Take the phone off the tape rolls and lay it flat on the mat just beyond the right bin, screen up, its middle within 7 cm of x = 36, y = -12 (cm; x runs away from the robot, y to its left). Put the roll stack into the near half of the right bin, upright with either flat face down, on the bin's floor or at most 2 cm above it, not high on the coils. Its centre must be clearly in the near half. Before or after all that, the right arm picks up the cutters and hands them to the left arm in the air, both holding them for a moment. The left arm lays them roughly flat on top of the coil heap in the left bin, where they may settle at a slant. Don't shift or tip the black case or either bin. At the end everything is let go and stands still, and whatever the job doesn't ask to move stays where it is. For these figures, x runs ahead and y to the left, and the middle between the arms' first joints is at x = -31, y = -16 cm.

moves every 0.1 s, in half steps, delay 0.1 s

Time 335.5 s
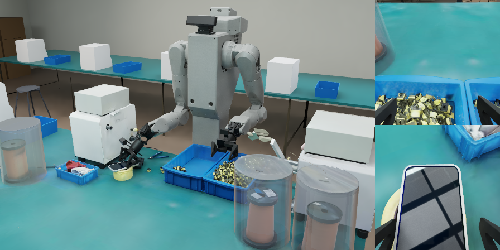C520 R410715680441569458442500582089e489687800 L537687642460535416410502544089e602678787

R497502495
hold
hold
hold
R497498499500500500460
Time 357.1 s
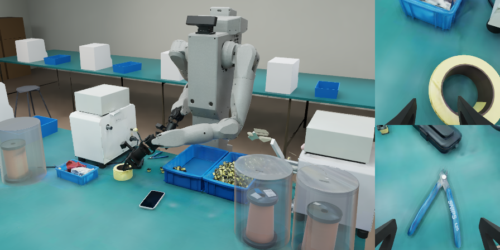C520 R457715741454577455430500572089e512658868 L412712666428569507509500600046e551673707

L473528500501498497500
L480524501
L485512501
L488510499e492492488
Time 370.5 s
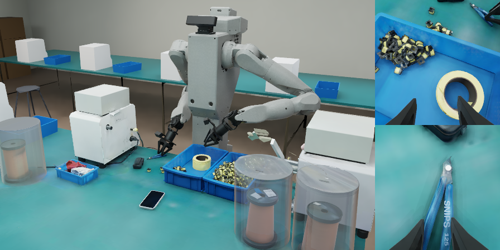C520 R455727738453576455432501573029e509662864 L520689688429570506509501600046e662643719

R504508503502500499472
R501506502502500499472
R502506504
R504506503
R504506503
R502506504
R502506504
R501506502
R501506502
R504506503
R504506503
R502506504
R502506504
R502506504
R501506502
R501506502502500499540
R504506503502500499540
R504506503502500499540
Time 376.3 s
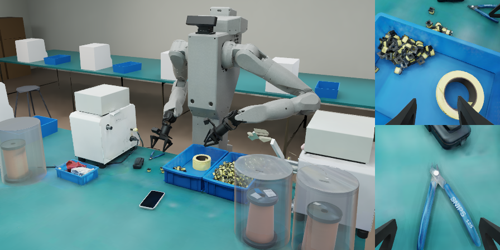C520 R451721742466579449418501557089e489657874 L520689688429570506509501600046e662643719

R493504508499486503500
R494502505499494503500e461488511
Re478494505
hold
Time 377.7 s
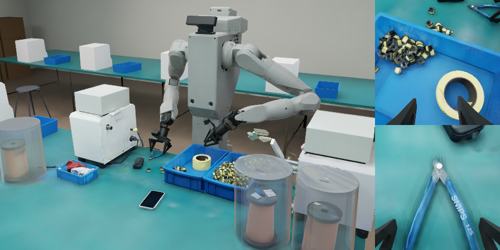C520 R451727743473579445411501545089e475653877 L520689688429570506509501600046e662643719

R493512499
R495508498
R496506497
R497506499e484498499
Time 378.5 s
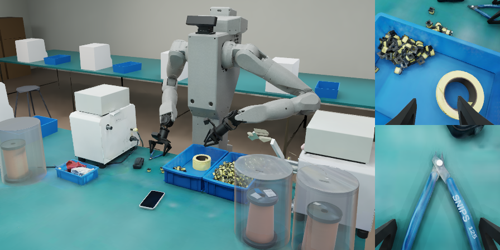C520 R450729743472578444411501545089e471653876 L520689688429570506509501600046e662643719

R496504502
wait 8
R498502501500500500460
R498502501500500500460
R501504502502500499460
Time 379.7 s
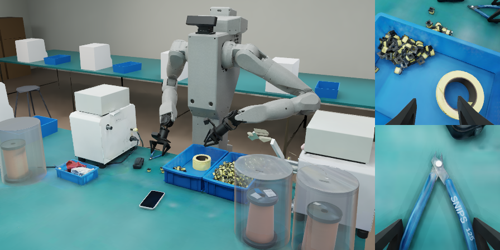C520 R450729742472578444411501545075e471653876 L520689688429570506509501600046e662643719

R504504503502498499460
R502502504502500499461
R497502504501500502470
R497502504501500502470
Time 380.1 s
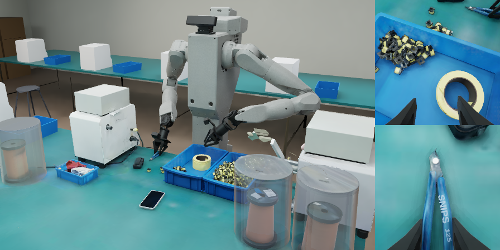C520 R451729742473578443411502545031e471653876 L520689688429570506509501600046e662643718

R497502504501500502470
R496500502
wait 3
R500470500500498500490 L501498502497510506500
R502442499500496500490 L503496505492518511500
R504444495 L506500503495514507500
R518434482493484499490 L508504498494514505500
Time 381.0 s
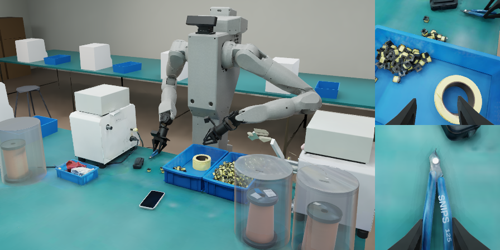C520 R449725744472579446410498544031e469651877 L520687689426566510516504599046e663641717

R520426478494476501490e426466509 L505500504492522511500
R519426481493474504490e416462508 L506500503492520511500
R523424475491470505490 L509500500489522513500
R530424471494466505490 L508500503488528515500
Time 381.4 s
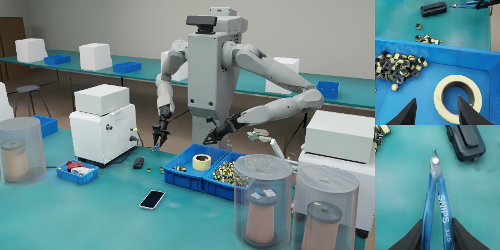C520 R451714742478578441405497531031e458646879 L520687691422561517529510595046e665637715

R528444476494476501490 L507500501491518509500
R530448471495474503490e416474478 L506500499491516509500
R543448466495466503490e401474466 L506498503489524514500
R555444454494456505490e388478450 L506498503489524513500
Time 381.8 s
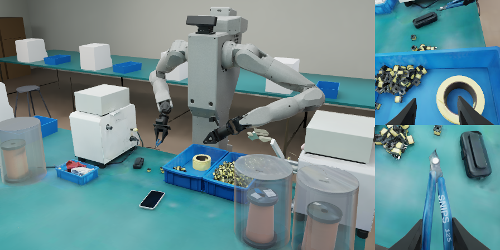C520 R456707739486577438401494515031e446642877 L521686692420554525542520589046e665635713

R554440443490454507490e399490440 L505500497489518510500
R556452439490458507490 L502498499496510505500
R560464442490460507490
R566468441491460505490e451526431 L503502496
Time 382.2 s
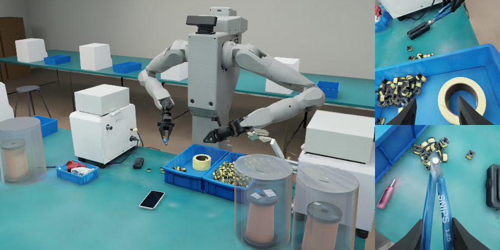C520 R464701732498576435401489490031e430640868 L522686693420551531550528582046e665635712

R566470441491458505490e451528422
R568470435490456507490e450532413
R572470431491452509490e452536403
R582470428491448509490e455540392
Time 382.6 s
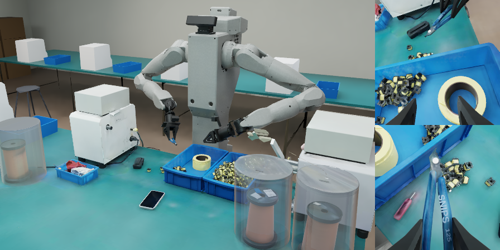C520 R476698724511574433406485468031e423645857 L522686692420551531550527582046e665634712

R589466424491442509490e455544379
R595464419489438510490e455546366
R597464418490438512490e458544358
R587466428491446509490e462538371
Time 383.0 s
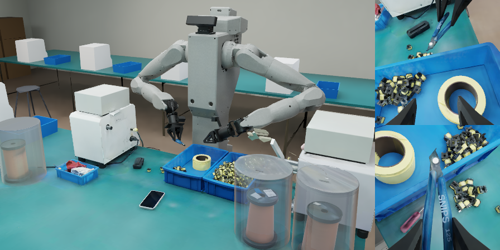C520 R484697718521573435415482451031e418649846 L522686692420551531550527582046e665634712

R584468432491446509490e464534370
R577468435493450508490e469530374
R571470441493456508490e471526384
R563470447494462505490e478520397
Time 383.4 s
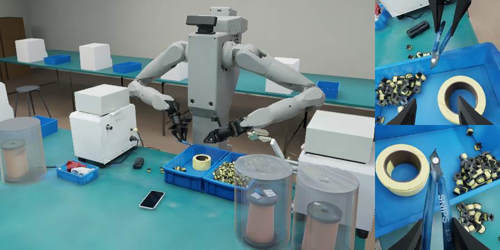C520 R492695711530573439426478437031e415652834 L522686692420551531550527582046e665634712

R549472459494470505490e484514421
R537474467495478503490e487510437
R527476475496486500490
R523480484496490500490
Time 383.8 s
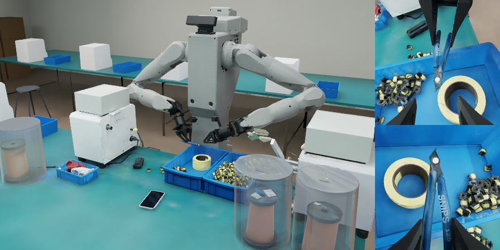C520 R499693706537574443438475426031e412655822 L522686692420551531550527582046e665634712

R521486489497490499490
R529488494498488496490
R525484492498490496490
R520482494498492496490
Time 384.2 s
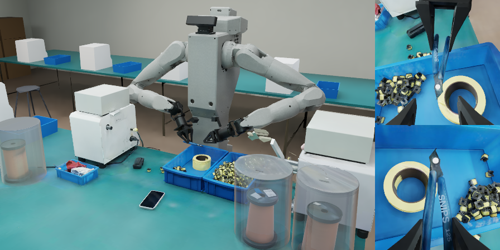C520 R501694704539574445441474423031e411655818 L522686692420551531550527582046e665634712

R514484497498494496490
R512486501
R513488502
R515488503
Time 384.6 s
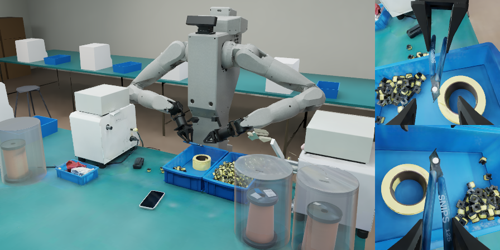C520 R501693703539574445442473423031e411655817 L522686692420551531550527582046e665634712

R515486503
R510490502
R507492501
R504496500
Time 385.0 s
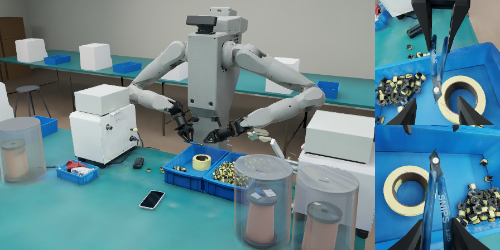C520 R502692703540574445443473422031e411655817 L522686692420551531550527582046e665634712

hold
hold
L480510510498504501500
L465520516
L458518515501504502500
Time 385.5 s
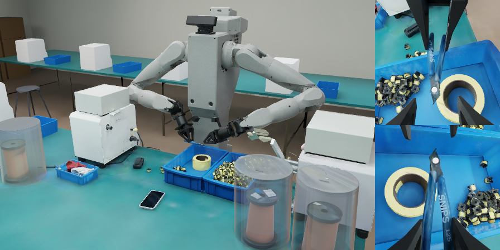C520 R502692703541573445443474422031e411655816 L521688693421553532552528581046e664636712

L465508511
L475506504498502501500
L479508504
L481506503498502501500
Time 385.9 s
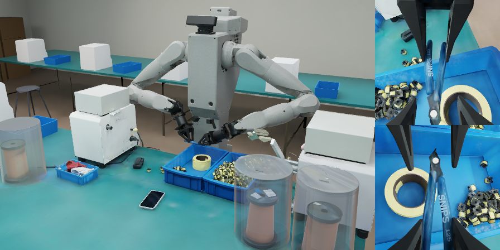C520 R503692703541573445443474422031e411655816 L515690696422552534553527580046e659644713

L482508505
L484506508500502500500
L485506506
L484504504
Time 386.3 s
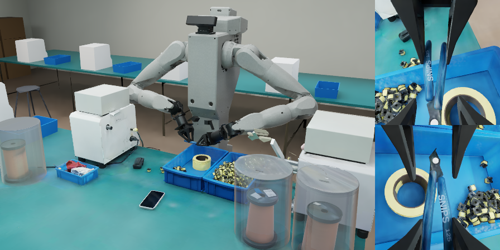C520 R503692703541573445443474422031e411655816 L513692697422552535554527579046e657647713

L486504503500502500500
L493502504
L496500500
hold
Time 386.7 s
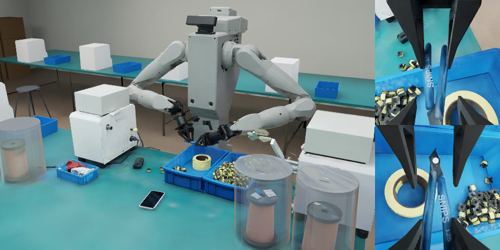C520 R503692703541573445443474422031e411655816 L511693698423553536555527579046e655649713

hold
L497500499498500501460
L497500499498500501460
L498500501500500500469
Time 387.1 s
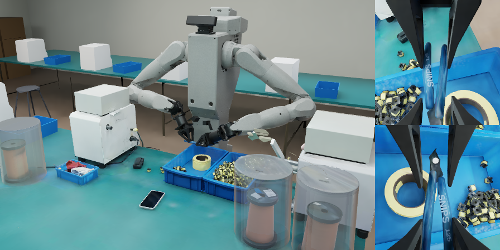C520 R503692703541573445443474422031e411655816 L511693697423553536555528579026e655649713

L498500501500500500481
L498498501500500500481
L498498501500500500481
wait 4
R500500500500500500530
R500500500500500500530
R500500500500500500526
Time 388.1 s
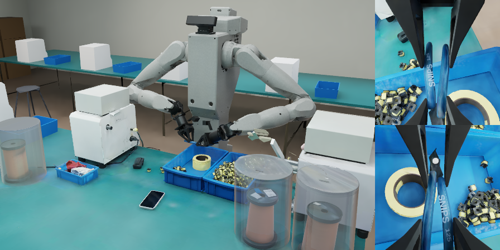C520 R503692703541573445443474422043e411655816 L511693697423553536555528579020e655649713

R500500500500502500507
hold
hold
hold
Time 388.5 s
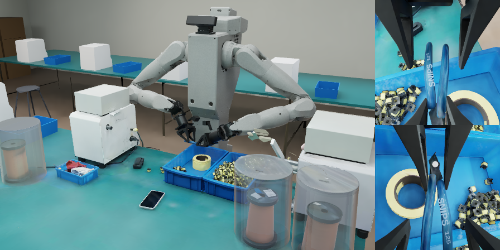C520 R503691703541573445443474422059e411655817 L511693698423553536555527579020e655649714

R486480516 L527500482503496501490
R475460531 L550498465503490501490
R474464532 L550504470502492499490
R473470534 L547508469504482495490
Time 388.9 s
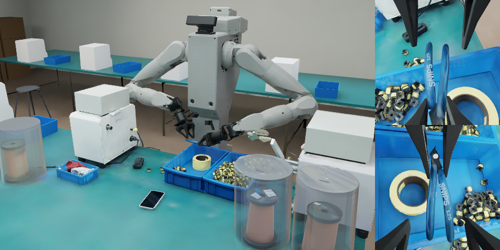C520 R501685706542572444443473422059e409652819 L515692694421552533552527581020e658645714

R474464536 L539496462511468499490
R485474528 L539498471513462500490
R489492513 L538502478512464498490
R496506502 L533502476513464500490
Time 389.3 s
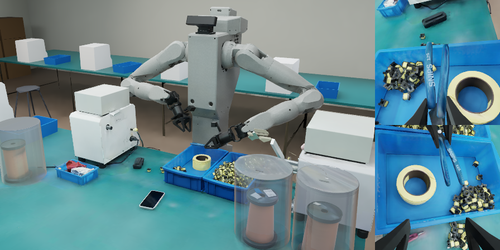C520 R497679711541572445443473422059e405646824 L522691685415550517532523592020e665637716

R501504502e493492495 L531498477513464500490
R501504502e492492493 L535500475515464499490
L538500473513464500490e524480537
R490498494 L543502471512464498490e522482543
